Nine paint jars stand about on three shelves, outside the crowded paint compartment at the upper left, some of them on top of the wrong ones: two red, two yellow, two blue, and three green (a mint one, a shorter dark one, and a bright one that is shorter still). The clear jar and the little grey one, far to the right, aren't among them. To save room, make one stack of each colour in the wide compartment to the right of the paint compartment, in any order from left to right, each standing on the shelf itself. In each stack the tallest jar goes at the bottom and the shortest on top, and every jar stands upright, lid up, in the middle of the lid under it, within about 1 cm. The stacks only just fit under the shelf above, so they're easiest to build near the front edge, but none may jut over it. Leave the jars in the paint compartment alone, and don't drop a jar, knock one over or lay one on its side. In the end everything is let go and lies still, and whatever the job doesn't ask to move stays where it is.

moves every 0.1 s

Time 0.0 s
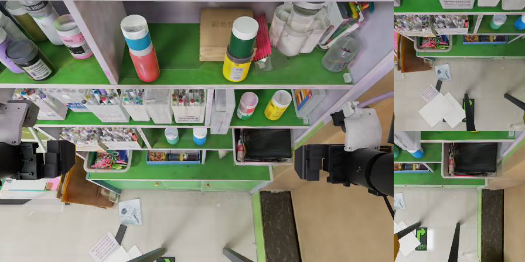C566 R566606281499590544600500504094 L423606283497589546600503500094

R501510504502500501493 L503512501501499500492
R502521507504500501493 L507524502502499500492
R503536516510500502500 L512542505504499501500
R504544521515500502500 L516550506506499501500
R506553523519500503500 L518560507507499501500
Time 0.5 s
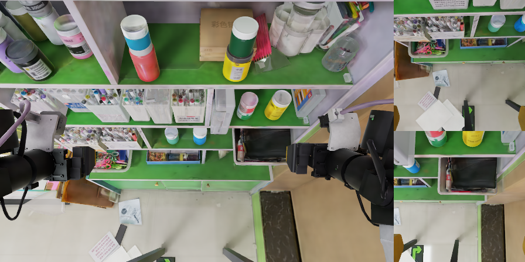C566 R568621290499583556600499503088 L427623287499587550600503498087

R506560525521499503500 L518567508508499500500
R505570525521499504500 L519571508508499500500
R504578525520498505500 L519571508508499499500
R502580521519498506500 L519576507507500499500
R501583519518498507500 L518582506505500499500
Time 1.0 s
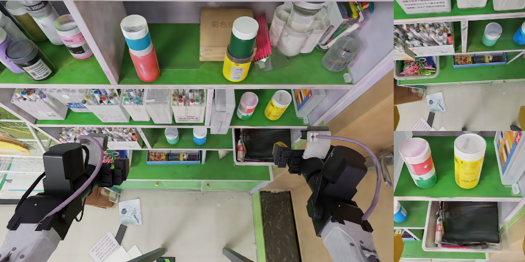C566 R572650305499553585600496503088 L436655294501577564600503494087

R498580520517498506500 L518586505504500500500
R497575524515498505500 L518585503504500500500
R499566529511499505500 L517580503506500500500
R500557534509499505500 L516579503506500500500
R503524544509500503500 L520578510507500500500
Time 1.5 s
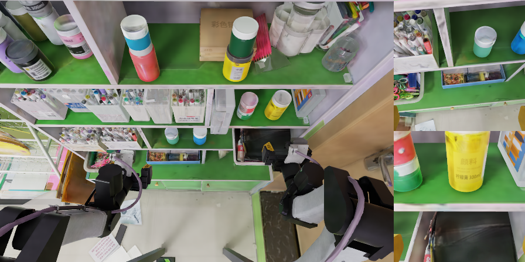C566 R575679317499533594600498502088 L446688300506564576599503490087

R504497551509500501500 L524576519508501499500
R503483537508501500500 L524576520504501500500
R502488520505501500500 L524574524504501500500
R500499507 L524571524504500500500
R499500505 L523571523504500500500
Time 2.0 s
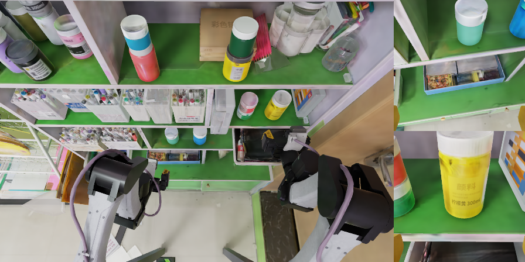C566 R576677327499526596600498502088 L457723306510561578599504485087

R499499505 L519567526506499499500
R499499505 L515562529509497498500
R499499505 L508548531509497497500
R500499503 L504536531509497497500
R500500502 L504515537510497497500
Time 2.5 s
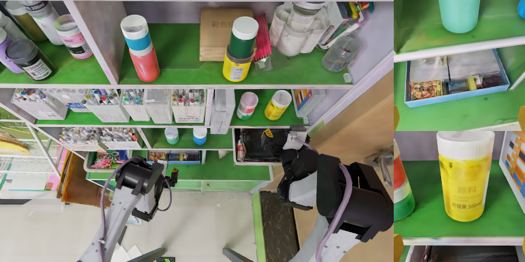C566 R575677328499526597600498502088 L463747316511554583599503485087

L505505540510498498500
L504499538509499498500
L501500535508500498500
L499503520504500499500
L498504509
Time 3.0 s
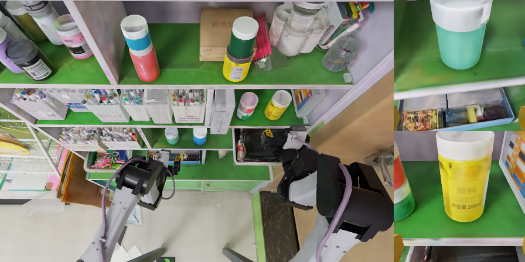C566 R575677329499526597600498502088 L464747329511545589599501487087

L500504503
L500503503
L500503503
L500503503
L500502503
L499501502
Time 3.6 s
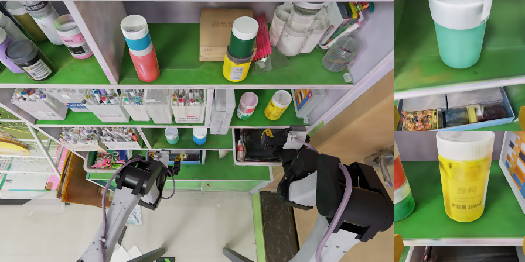C566 R575677329499525597600498502088 L464748329512545589599501486087

hold
hold
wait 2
R501503512 L502501512
R501505524499500501500 L505502524
R501505538 L507500539
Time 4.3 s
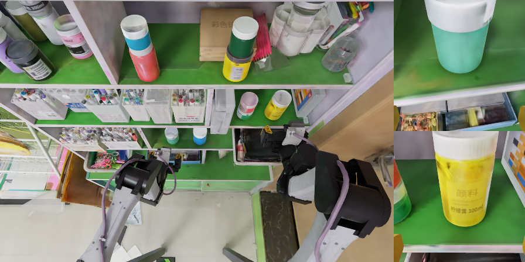C566 R575679334498527596600499502088 L465750334511546588599502486087

R502502544 L508498547
R502500548 L507497550
R502500549 L507498550
R502499543 L506499543
R502497537503501500500 L506499537
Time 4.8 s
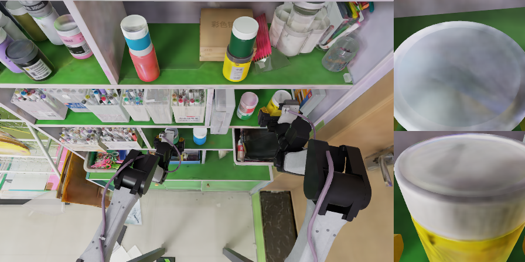C566 R575680354498527596600499503088 L468750355511546588599502487087

R502497521 L504499521
R502499509 L502499508
R502501502
R502501501
hold
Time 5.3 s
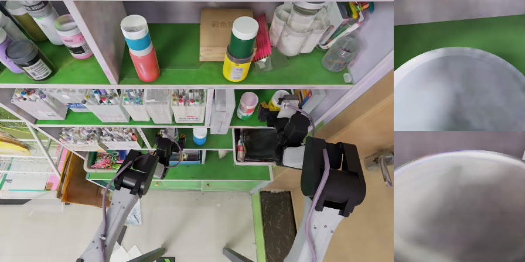C566 R576679358498525597600499502088 L469750358512545589599501486087

hold
hold
hold
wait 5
R501494501501500499460 L501494504502500500460
R501488501502500499460 L502488507503500500460
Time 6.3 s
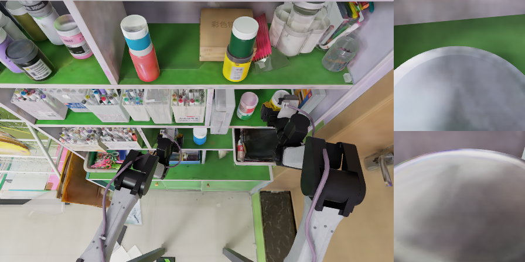C566 R576680358499525597600499502065 L469750359512545589599502486062

R501489501502500499460 L502489507503500500460
R500489501502500499460 L502489507502500500460
R500489501502500499460 L502489506502500500460
R500489501502500499460 L502489507503500499460
R500489501 L502489507
R500489501 L502489507
R500490501 L502489506
R500490501 L502490506
R500480500503499499490 L501483504
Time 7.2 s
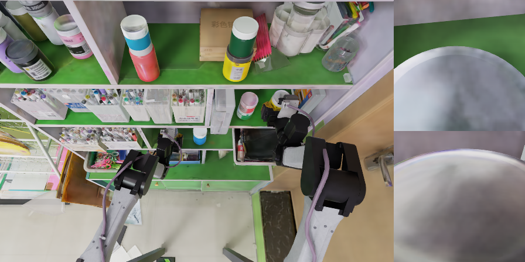C566 R576680358499526597600499502064 L469750359512545589599502486060

R500471498505499499490 L501477501503500499490
R502466493505498499490 L502472496
R505461490505498500490 L504466495503499500490
R505459484507498499490 L506465490504499500490
R504460478508497499490 L506466486505498501490
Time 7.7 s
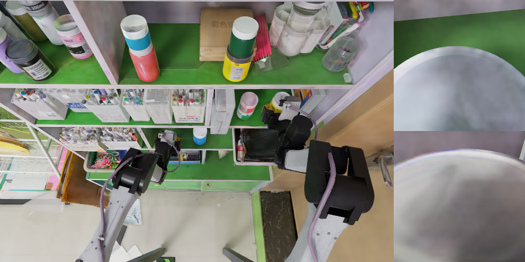C566 R575676353498527596600500502064 L467747352512545588599502486060

R505463468508498499490 L506466478504498501490
R504466462506498499490 L505468471503498500490
R500456457505498499490 L505454468502498500490
R497443455505498499490 L506440468503498500490
R495424456507498498490 L510420473504497499490
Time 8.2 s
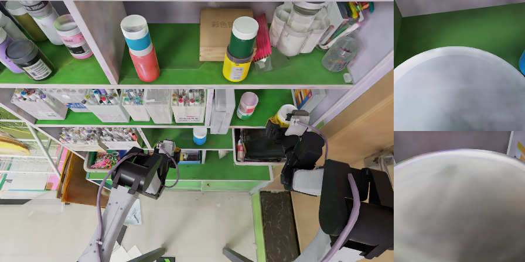C566 R575669336498530595600501502064 L468740336511548587599504485060

R495413458509498497490 L514408477506497498490
R495409461509498497490 L515405480505497498490
R495409463509498498490 L513407481504497498490
R493396468511499497490 L511410483503496498490
R492383473514501495490 L510411484503496498490
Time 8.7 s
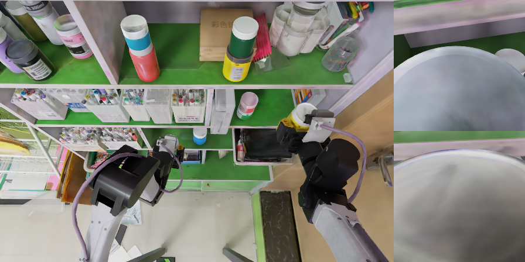C566 R571635317497530595600501502064 L475703327512547587599505484060

R492383480514501495490 L512409487504496498490
R493382485514501496490 L514407489505496498490
R492413512511500497490 L519397495508496496490
R494443538509499498490 L522389501510496495490
R498486549501500500490 L521389499510496495490
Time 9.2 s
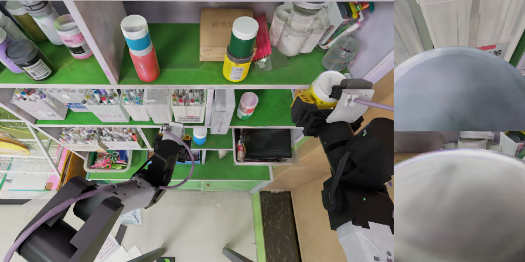C566 R568604319498521598600497502064 L483669323512548587598506483060

R502518548494501502490 L521388498511496495490
R502515530496501501490 L516386494511495494490
R501495517 L512386492510495494490
R500477508506500500490 L507390495509494494490
R499473507507500500490 L504394497508495493490
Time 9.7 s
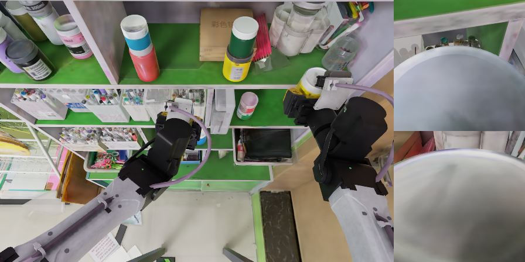C566 R569614327499531595600499501064 L490632321512545588599506484060

R498475506507499500490 L499405505507495493490
R498478506506499500490 L495415510506495494490
R498482504505499500490 L499449518503497496490
R499489503503499500490 L505481526499499498490
R499496502 L505505521496500500490
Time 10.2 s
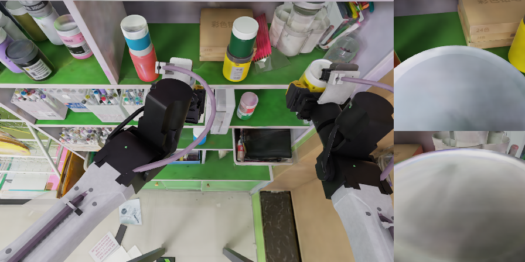C566 R569608328500526596600498501064 L491609327512542590599502486060

L505515511495500501490
L503505503
L501491502502499498490
L500490502503499498490
L500490502503499498490
L500490501503499498490
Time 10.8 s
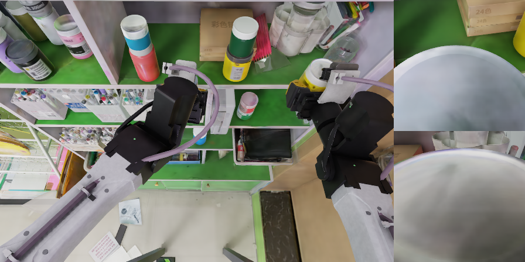C566 R569608328500526596600498501064 L492614328512547587599503485060

L500491501502499498490
L499492501
L499495500
L499498500
hold
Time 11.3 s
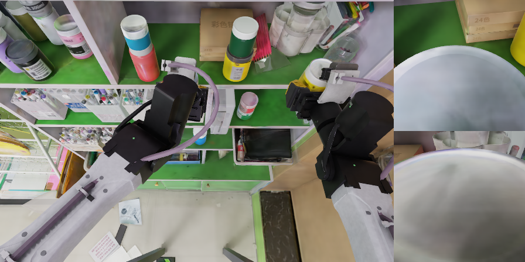C566 R569608329499526596600499501064 L493612329513546588599502485060

hold
R500500512 L500500511
R500500524 L501500523
R500501537 L503503537
R500502543 L505512545497501502490
R501503542 L507519544496502503490
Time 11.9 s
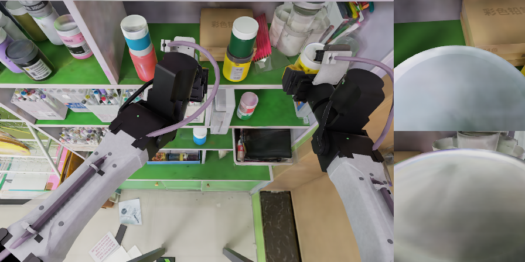C566 R568608342497526596600499504064 L493609341510542590599500489060

R502504538501502500490 L508520540496503503490
R504507528 L508520530497503503490
R504511522 L508519524498504502490
R504515516499503500490 L507522518498504502490
R503516514 L506523516498503502490
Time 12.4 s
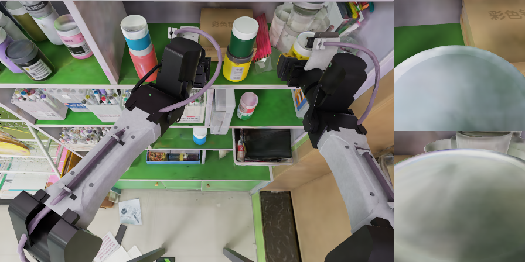C566 R568612354497525597600499504064 L494613352510543589599500489060

R503511508 L504520511498503502490
R503505503 L504515507498503502490
R504501500 L503510504499503502490
R504501500 L503508503499503502490
R503501500 L503509503499503502490
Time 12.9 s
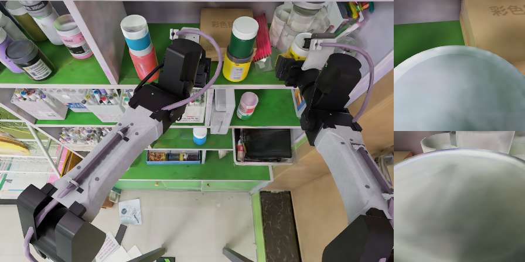C566 R568614355497525597600499503064 L495615354511544589599501488060

R504501500 L503510502498502502490
R503501500 L503510502
R502501500 L502508502
L501504501
hold
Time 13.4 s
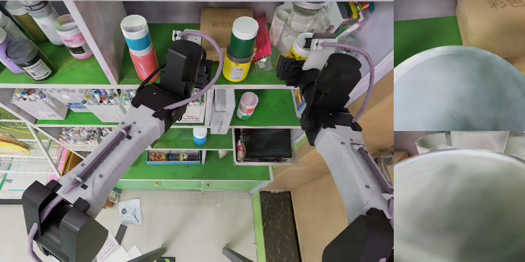C566 R569614355499525597600498501064 L496618355511545589599502486060

hold
hold
hold
hold
hold
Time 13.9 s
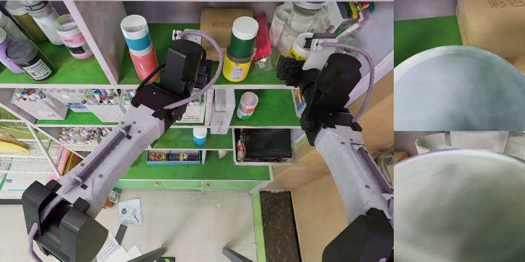C566 R569614355499525597600498501064 L495618355511545589599502486060

hold
R499501499500500500525 L500500499500500500529
R500501499500500500525 L500500499500500500529
R500501499499500500520 L500500499500500500523
R500511497496500501500 L500505498
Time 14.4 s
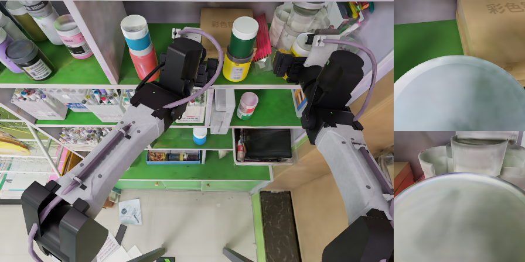C566 R569611356499522597600498501087 L496616355512544589599502486087

R500512497496500501500 L499505498
R500510497 L499506498
R502506491498500501500 L502498490501500500500
R505501484499499501500 L505490482503500500500
R505498476 L502491473
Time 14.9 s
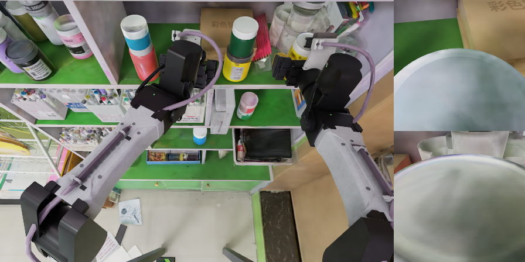C566 R568613354499525597600499502087 L495617354511544589599502487087

R504493472502498501500 L501487468
R505492468 L499490463
R505495465502499500500 L497497462
R487495462502497500500 L496516462501499500500
R469492460503496499500 L497531463
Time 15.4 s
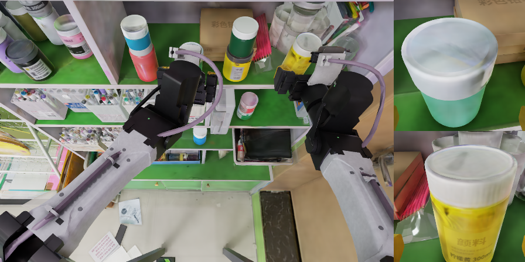C566 R566611341497523597600499504087 L495616341512539591599502486087

R447487453504494499500 L497554465500499501500
R429484448504493499500 L497569468500500501500
R426477449506494499500 L501593473497503502500
R432474454506497500500 L505610477494506503500
R462477477505501501500 L506616482494506504500
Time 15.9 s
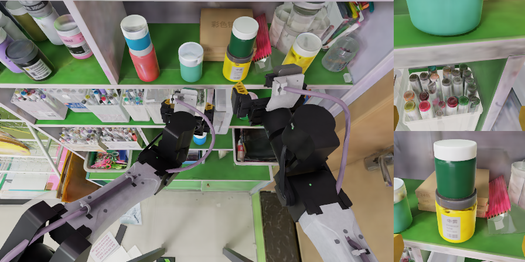C566 R534598321481512597598497520087 L495642333515532594599499484087

R490481498503504502500 L505625482492506506500
R504491521500506502500 L501619484493506505500
R501492534501504501500 L499609487496505504500
R500501528 L501600495499505503500
R502505516 L503595500500505503500
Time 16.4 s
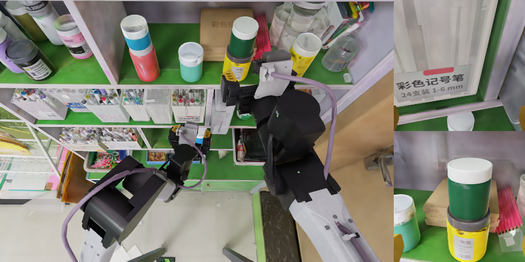C566 R530595327483511598598498518087 L496683332520529594598499480087

R504500506 L504594501500505502500
R505496504 L502589502502504501500
R505497505 L499592497501504502500
R505497504 L497596493499504503500
R504498504 L497592491498504503500
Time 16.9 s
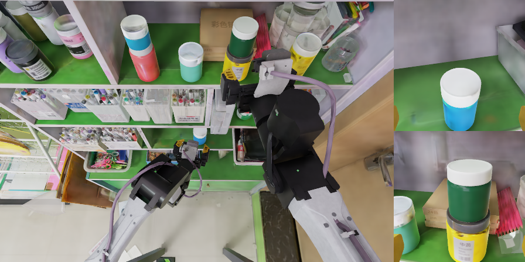C566 R530594327483510598598498517087 L496720332523525594597500477087

R504501504 L497584492499504503500
R504502503 L498567493498503503500
R503501502 L497554493497503503500
L499532494497502502500
L499519495497502502500
